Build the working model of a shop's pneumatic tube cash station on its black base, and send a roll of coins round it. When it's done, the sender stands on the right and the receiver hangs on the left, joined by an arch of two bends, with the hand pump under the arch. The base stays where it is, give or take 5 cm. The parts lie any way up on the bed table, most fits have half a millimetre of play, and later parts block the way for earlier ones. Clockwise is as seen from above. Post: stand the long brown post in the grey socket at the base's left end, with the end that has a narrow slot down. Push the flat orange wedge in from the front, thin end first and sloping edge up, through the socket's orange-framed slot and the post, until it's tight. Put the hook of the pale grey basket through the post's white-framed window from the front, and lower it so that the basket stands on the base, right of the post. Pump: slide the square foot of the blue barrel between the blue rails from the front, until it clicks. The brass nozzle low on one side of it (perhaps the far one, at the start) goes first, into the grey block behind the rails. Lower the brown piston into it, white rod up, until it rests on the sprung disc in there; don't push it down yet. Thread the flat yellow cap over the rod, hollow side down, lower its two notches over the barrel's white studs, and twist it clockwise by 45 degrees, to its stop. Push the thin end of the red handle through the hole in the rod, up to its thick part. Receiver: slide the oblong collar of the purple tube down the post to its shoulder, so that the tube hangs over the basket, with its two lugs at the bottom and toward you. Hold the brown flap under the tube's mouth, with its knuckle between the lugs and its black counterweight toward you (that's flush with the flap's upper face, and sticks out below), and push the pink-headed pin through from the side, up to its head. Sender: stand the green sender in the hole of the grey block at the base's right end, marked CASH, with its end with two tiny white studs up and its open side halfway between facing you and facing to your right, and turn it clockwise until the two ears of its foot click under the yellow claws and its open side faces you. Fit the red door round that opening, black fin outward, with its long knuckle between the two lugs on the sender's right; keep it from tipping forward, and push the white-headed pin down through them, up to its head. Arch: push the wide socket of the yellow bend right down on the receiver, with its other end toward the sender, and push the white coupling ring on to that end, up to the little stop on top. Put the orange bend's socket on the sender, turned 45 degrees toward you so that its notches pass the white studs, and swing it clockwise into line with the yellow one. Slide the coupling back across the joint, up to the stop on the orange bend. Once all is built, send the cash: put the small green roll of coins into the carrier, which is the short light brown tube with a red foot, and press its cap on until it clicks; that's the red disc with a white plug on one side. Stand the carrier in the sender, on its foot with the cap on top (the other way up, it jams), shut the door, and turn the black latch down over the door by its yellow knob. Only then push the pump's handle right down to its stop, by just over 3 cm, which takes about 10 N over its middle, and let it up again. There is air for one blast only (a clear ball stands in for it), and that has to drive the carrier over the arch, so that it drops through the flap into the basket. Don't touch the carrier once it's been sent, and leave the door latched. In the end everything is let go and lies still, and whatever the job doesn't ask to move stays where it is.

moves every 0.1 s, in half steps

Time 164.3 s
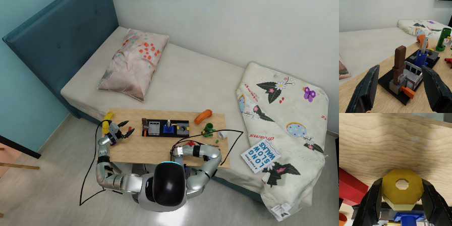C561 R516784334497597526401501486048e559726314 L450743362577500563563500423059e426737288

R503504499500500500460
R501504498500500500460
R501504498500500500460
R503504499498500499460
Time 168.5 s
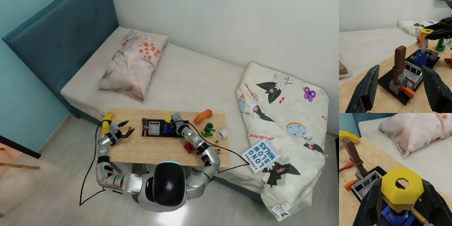C561 R501748375434529569572500569048e560737309 L450743362577500563563500423059e426737288

R496484500
R496486500
R496486500
R496484500
R497486501
R498486499
R497484501
R497484501
R498496499504500504490
R501506498504500506490
R501504498504500504490
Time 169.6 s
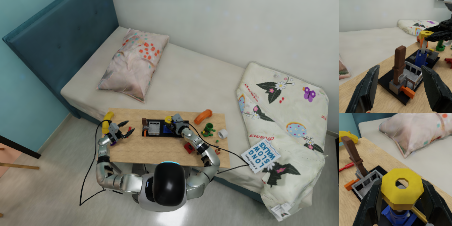C561 R501749375434528570573501569048e560738309 L450743362577500563563500423059e426737288

R500498500
R497498501
R498500499
R498500499
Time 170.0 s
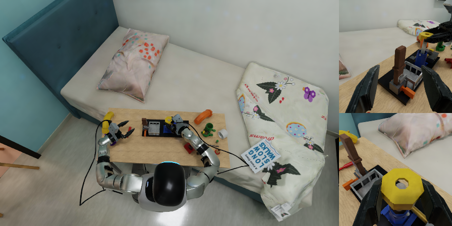C561 R501751375434527570573501569048e560739308 L450743362577500563563500423059e426737288

R498500499
R499496502
R497494501
R497492501
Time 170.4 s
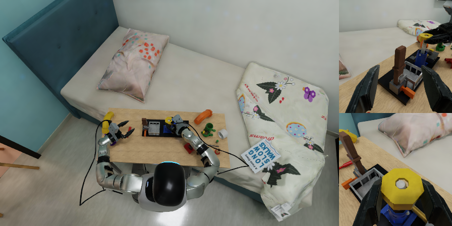C561 R502752375434527570573501569048e560740308 L450743362577500563563500423059e426737288

R498490499
R498490499
R496490498
R498490499
R498490499
R498490499
R498490499
R498490499
R498492499
R498492499
R498492499
R498492499
R498492499
R498492499
R498492499
R498494499
R500494500
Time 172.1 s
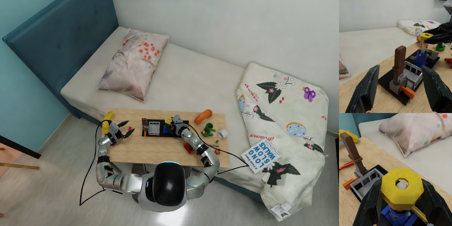C561 R501751375433526570572500569048e560740308 L450743362577500563563500423059e426737288

R501494503
R501496503
R502496501
R501496503
R501496503
R501496503
R501496503
R501496503
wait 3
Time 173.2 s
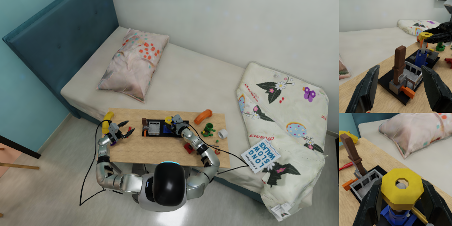C561 R501750375433526570572500569048e560739308 L450743362577500563563500423059e426737288

R500502500
R500506500
R500506500
R499510497
R499514497
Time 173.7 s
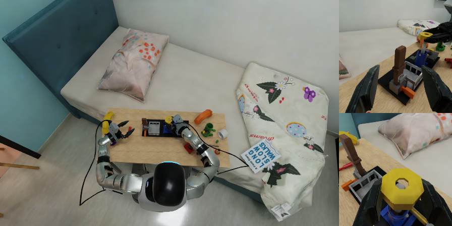C561 R501751375433525570573500569048e560740308 L450743362577500563563500423059e426737288

R499516497
R499518497
R500518496496500498490
R500514496
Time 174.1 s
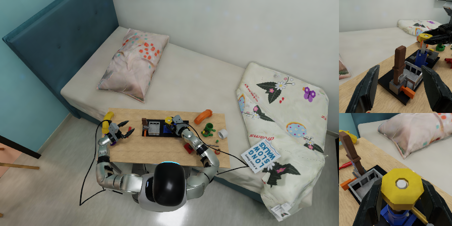C561 R501752375433525570573500569048e560740308 L450743362577500563563500423059e426737288

R499512497
R498512495
R498512495
R500510496
R499508497
R497508496
R499510497
R499508497
R499508497
R499508497
R499508497
R499508497
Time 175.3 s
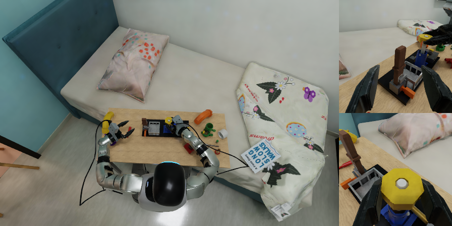C561 R501752375433526570572500569048e560741308 L450743362577500563563500423059e426737288

R499508497
R499506497
R499504497
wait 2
R498516499
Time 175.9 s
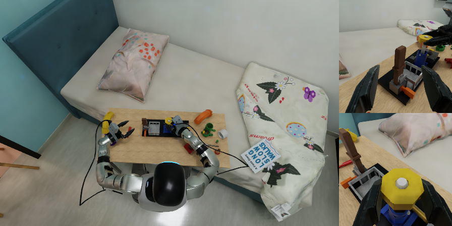C561 R501753375433526570572500569048e560741308 L450743362577500563563500423059e426737288

R498528499
R501534503
R501534503
R499534502
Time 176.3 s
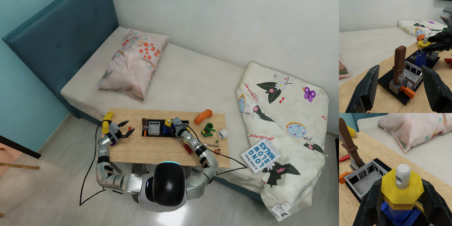C561 R501759375434527570573501569048e559743307 L450743362577500563563500423059e426737288

R499532502504498502490
R499518502
R502508501
hold
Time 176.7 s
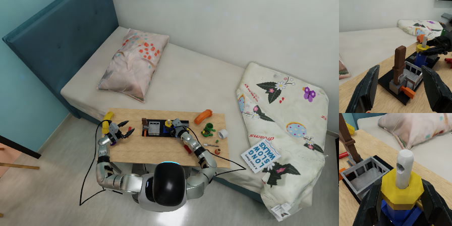C561 R501763375433525570572500569048e558745306 L450743362577500563563500423059e426737288

hold
hold
hold
hold
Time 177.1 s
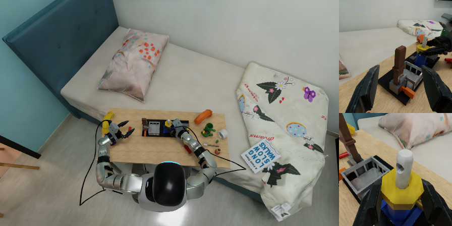C561 R501763375433525570572500569048e558745306 L450743362577500563563500423059e426737288

hold
R500504500498502499490
R501508498
R501514498
R500518496496500498490
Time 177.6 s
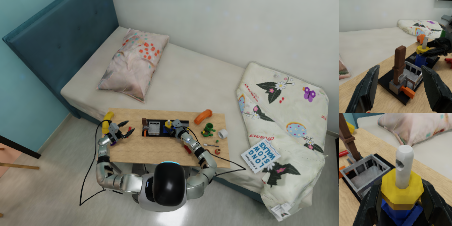C561 R501764375433526570572501569048e558746306 L450743362577500563563500423059e426737288

R501518498
R501520498496500498490
R501522498
R502522496495500497490
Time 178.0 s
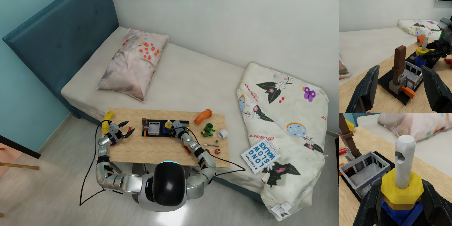C561 R501766375433526570572501569048e557746306 L450743362577500563563500423059e426737288

R504520497
R502520496496500496490
R502520496496500496490
R502520496494500495490
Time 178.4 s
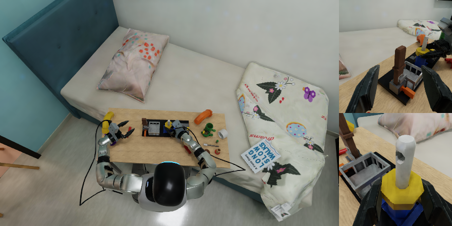C561 R501766375433525570572500569048e557747306 L450743362577500563563500423059e426737288

R502520496493500496490
R503520495493502496490
R503520495493502496490
R503520495493502496490
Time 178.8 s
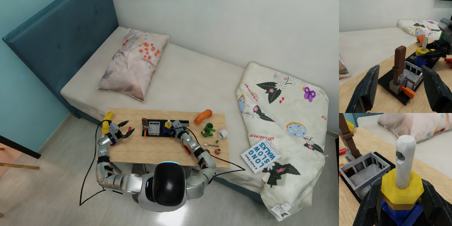C561 R501766375433525570572500569048e557747306 L450743362577500563563500423059e426737288

R503520495493500496490
R503518495493500496490
R503520495493500496490
R503520495493500496490
R503520495493500496490
R504516500495518497490
R506510501496534498490
R506510501495546497490
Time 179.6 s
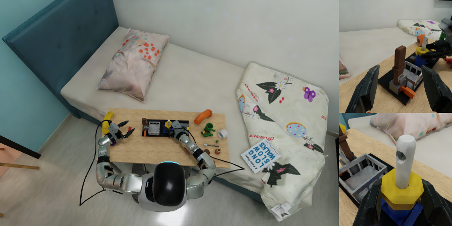C561 R502766376442525578580499560048e556748305 L450743362577500563563500423059e426737288

R505512498495548497490
R507512499494548499490
R508512497494548499490
R508512497495548497490
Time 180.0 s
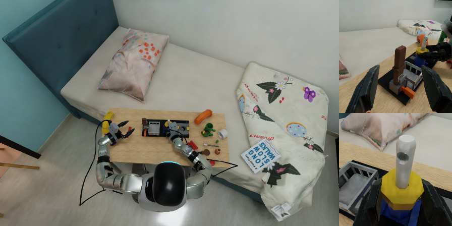C561 R503766376467525591594500534048e551752304 L450743362577500563563500423059e426737288

R508512497495548497490
R508512497496548496490
R511512496497548496490
R509512496497544496490
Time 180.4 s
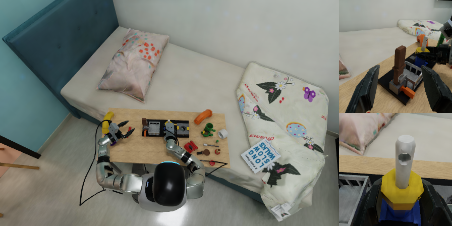C561 R504766376496526596600501504048e543755305 L450743362577500563563500423059e426737288

R509512496497538496490
R506512496496522496490
R504512497496510496490
R502512496
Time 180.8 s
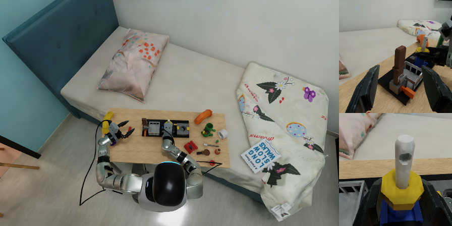C561 R504766376508526596600501492048e538756306 L450743362577500563563500423059e426737288

R500512496
R500510496
R500512496
R500512496
R500510496
R500512496
R500512496
R500510496
R500510496
R500512496
R501506498498500499490 L493522505487488507471
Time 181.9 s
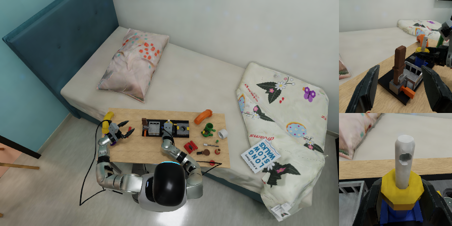C561 R504766376508526596600501492048e538756306 L450743362577501564564500423053e425737288

R500500500 L486544511476474513471
R500502500500500500518 L479578516460458522483
R501502498500500500518 L472598520450448529500
R498496481500500500515 L468610520445442533500
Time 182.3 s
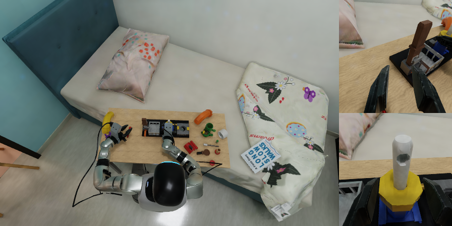C561 R505766376509526596600501490063e538757305 L445756365555527579583493444031e424735284

R493490461 L466614519444440532500
R490484448500494500500 L468602515450446529500
R487482445499492502500 L470590512454452526500
R492474440500482509495 L478570504464464518500
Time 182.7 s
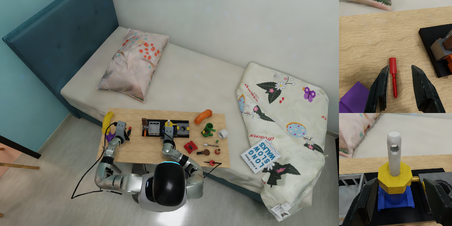C561 R506764369508526596600502491064e542758302 L440772368523556579597497474031e424735287

R497466434500472513495 L482556500473472513500
R522454442503460517500 L487534498485484508500
R539444453508452520500 L496516500492494503500
R557440461513450520500 L498504499
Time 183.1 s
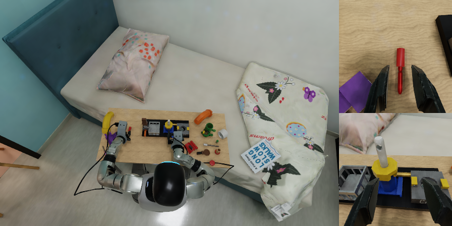C561 R514758360486524596599508512061e559754294 L438778368513565575599500484031e426737290

R558434464514446521500
R562432470518450518500
R561430477518454518500e563416422
R566432484520458514500
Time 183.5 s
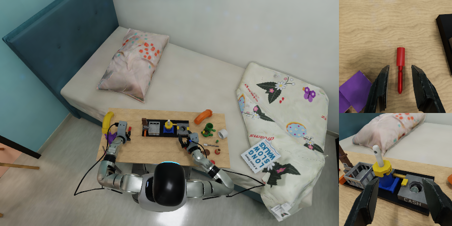C561 R527750355457516589590514541061e575739280 L438778368513565575599500484030e426737290

R578434492521462511500
R585436495523464507500
R590438498524466505500
R596444505522470500500
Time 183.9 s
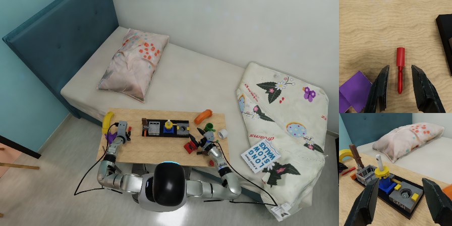C561 R540741353437504577577511563061e578730275 L438778368513565575599500484030e426737290

R600452510521474495500
R583474517513484491500
R568498521504494491500
R538516512497500492500
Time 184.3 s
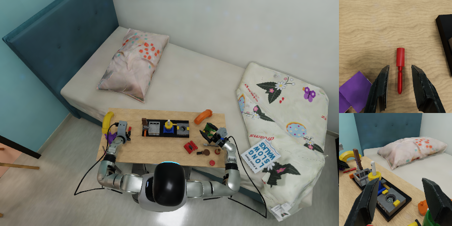C561 R553734357429498570570500571061e578731280 L438778368513565575599500484030e426737290

R521516506496502496500
R509512500
R506506501
R506504501
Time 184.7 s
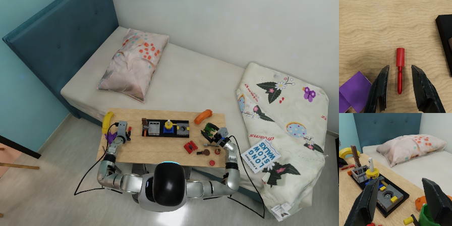C561 R554735357429500570570500571061e578732281 L438778368513565575599500484030e426737290

R504502500
R504502500
R504500500
R504500500
R504500500
R504502500
R504500500
R504500500
R504500500
R504500500 L505512516
R504500500 L510522530
R504500500 L506532532499502502500
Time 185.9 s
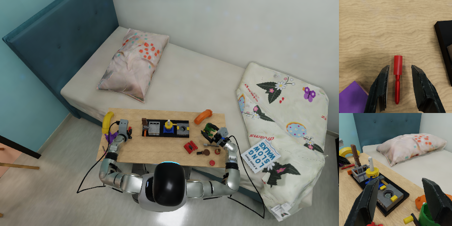C561 R554736357429501570570500571061e578732281 L440779372514564576599499483030e428738293

L501536525
L500534522
L501534521
L501524512498500504470
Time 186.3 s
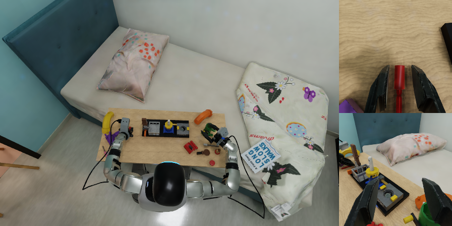C561 R554736357429501570570500571061e578732280 L440784376514564575599499483023e432739298

L498514504499500502470
L501506498499502502484
L503506499499502502488
L504506497499502502488
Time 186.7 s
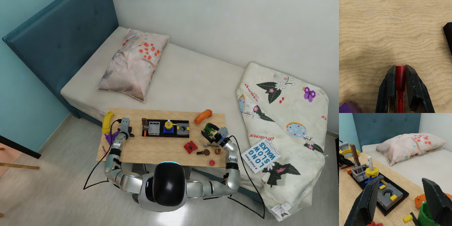C561 R554736357429501571571500571061e578732280 L440784377514564575599499483013e432739299

L503506499499500502488
L504506497
L504506497
L504506497
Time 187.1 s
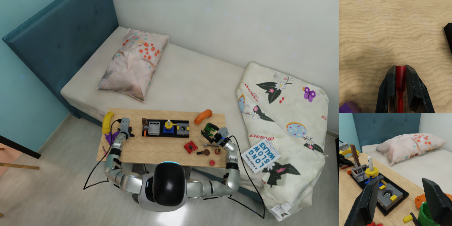C561 R555736357429501571571500571061e578732280 L440784377513564576599500483013e432739299

L504506497
L504506497
L504506497
L504506497
L504506497
L504506497
L504506497
L504506497
L502506496
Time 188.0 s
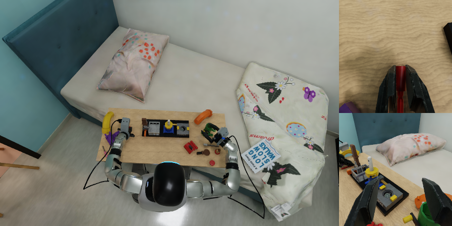C561 R555736357429501571571500571061e578732280 L440784377513564576599500483013e432739299

L502504496
L502504496
L502480496
L503456495500502500490
L529438474501520498490
L551434456503538499490
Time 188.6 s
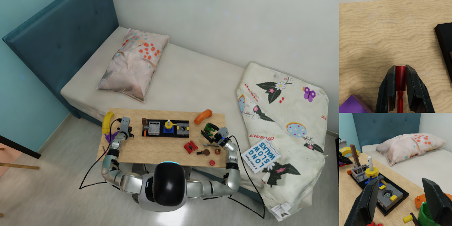C561 R555736357429501571571500571061e578732280 L442778374517565574597502476013e429736296

L584444430503560499490
L604450418503570499490
L614462410502578496490
L618472407502580496490
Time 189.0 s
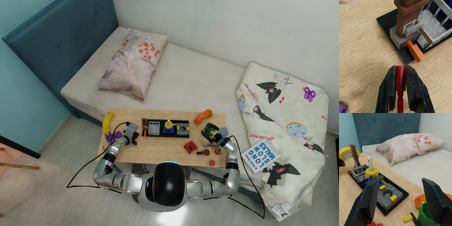C561 R555736357429501571571500571061e578732280 L459771359546565560579500439013e423731290

L613490404503580499490
L607502402502580501490
L605518402502580501490
L600530402500578500490
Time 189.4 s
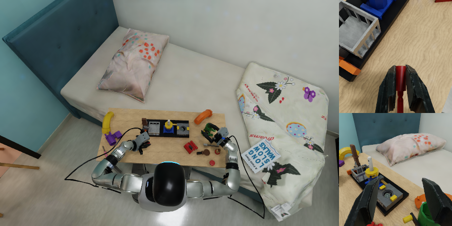C561 R555736357429501571571500571061e578732280 L478772342570564531541500409013e423730290

L588536414502568501490
L577538422502560501490
L556532441500546500490
L538528454499534502490
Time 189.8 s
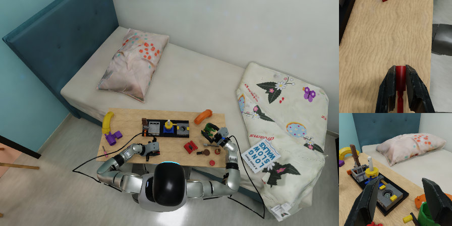C561 R555736357429501571571500571061e578732280 L491778330577564506507501400013e426735294

L517518475499518502490
L508508488500508500490
hold
L503496499
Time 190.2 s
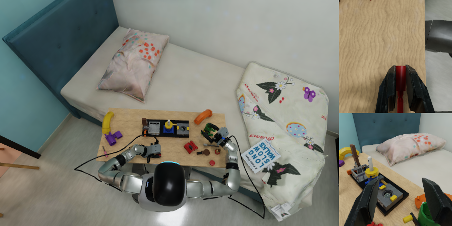C561 R555736357429501571571500571061e578732280 L493780327576565502502501400013e427736295

hold
L502496501
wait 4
L502514501
L499530502
L498534499
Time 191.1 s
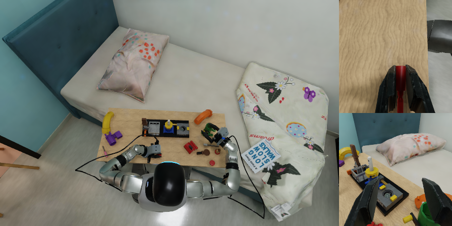C561 R555736357429501571571500571061e578732280 L493782328577564502501501400013e428737295

L496530498
L497518496
L500510496
L498506495
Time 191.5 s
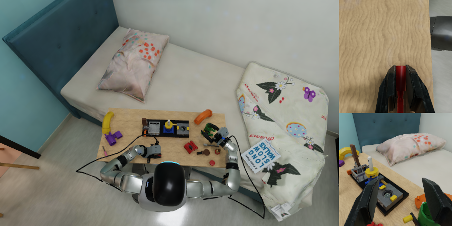C561 R555736357429501571571500571061e578732280 L493784328577564502501502400013e429738294

L499506493
L499506493
L499506493
L501506494
L499506493
L499506493
L501506494
L499506493
L499506493
L501506494
L499506493
L499506493
R475520488496490494469 L499504497
R450538475494482486469 L499500497500500500490
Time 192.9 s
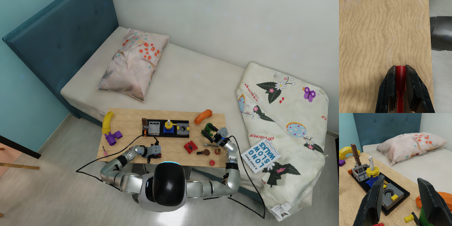C561 R553737356428502569569501572040e578732280 L493784328577564502501502400013e429738294

R416566458490468475482 L499502497500500500518
R396580448488460470500 L499502497500500500518
R385586443487456467500 L479486496500500500514
R383590439487454467500 L460470496
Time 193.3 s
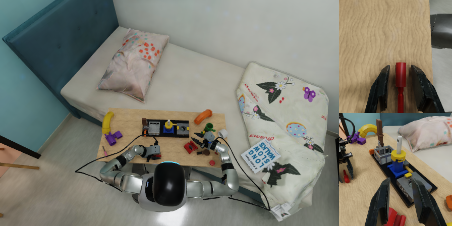C561 R536749348416519550550496586030e577733280 L490784328576565502501503400030e428737294

R384592437486454466500 L447450507501494494500
R384596437487454464500 L447440516503490486500
R385598436487454464500 L438424543508476470530
R387598435485454463500 L429412567514464458530
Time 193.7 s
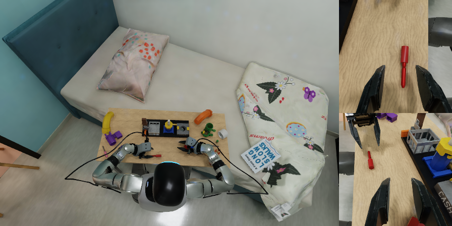C561 R518762339411536528528495596030e575737285 L481776330580560507506503400043e423731290

R400592437486458466500 L418402589518456451517
R411584442487462469500 L412398595520452447500
R434568454490470475500 L409396598520450447500
R449552463493476479500 L406398594518450446500
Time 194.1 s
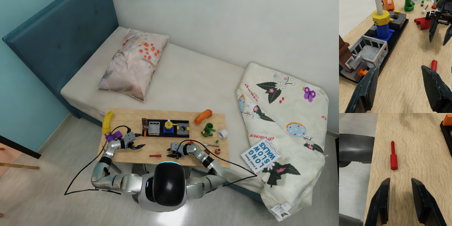C561 R501776330415553503503500600030e569744294 L466758348588529538538507408059e422731286

R471530477497486487500 L412408583517454453500
R485516486498492495500 L418416575515458456500
R493506492 L436434557512468466500
R492502494 L446450545509474473500
